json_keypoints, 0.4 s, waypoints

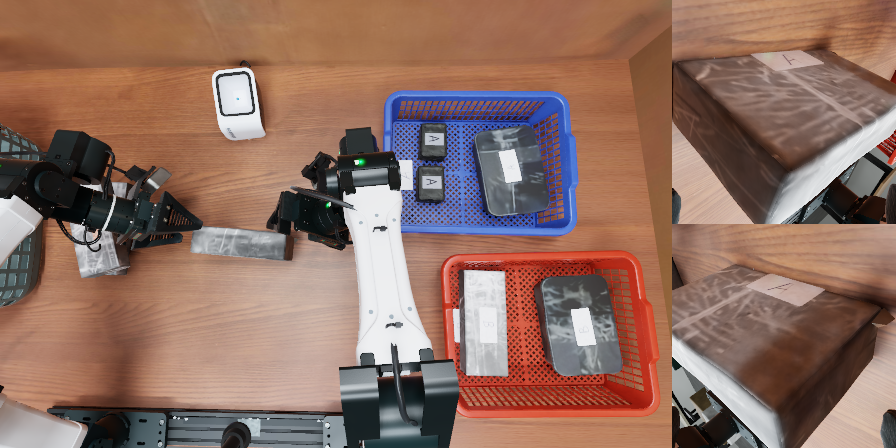R 371 -96 116, -17 71 -69, -17 -71 -69, 83. L 370 97 117, -18 -70 -69, 19 -71 68, 86. Camera 305 -196 699, 13 4 -99, 1 -100 -4
{"right": {"points": [392.3, -181.3, 198.3, 380.3, -60.1, 151.2, 362.4, -132.7, 80.9]}, "left": {"points": [391.8, 181.5, 199.6, 379.8, 59.3, 153.4, 359.9, 134.7, 81.3]}}

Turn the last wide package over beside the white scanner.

{"right": {"points": [387.1, -167.9, 177.5, 377.9, -45.9, 132.1, 347.6, -116.3, 64.3]}, "left": {"points": [408.8, 166.6, 178.8, 383.9, 45.8, 134.2, 360.5, 122.9, 64.9]}}
